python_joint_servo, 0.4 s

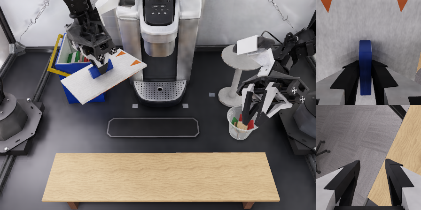R joints -7 -31 61 82 55 -67, -135 -200 222, -76 54 -37, 63 44 -64, 29. L joints 0 -13 13 -5 80 -37, -17 141 270, -9 -18 -98, -77 -61 18, 12. Camera -497 0 668, 68 1 -74, 0 -100 -1
right.servo_j([-0.128, -0.548, 1.062, 1.439, 0.963, -1.176])
right.gripper.move(0.029)
left.servo_j([0.001, -0.230, 0.230, -0.087, 1.390, -0.652])
left.gripper.move(0.012)

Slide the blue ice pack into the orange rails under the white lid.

right.servo_j([0.200, -0.865, 1.033, 0.756, 0.886, -0.961])
right.gripper.move(0.030)
left.servo_j([0.378, -0.317, 0.236, -0.049, 1.594, -0.797])
left.gripper.move(0.000)
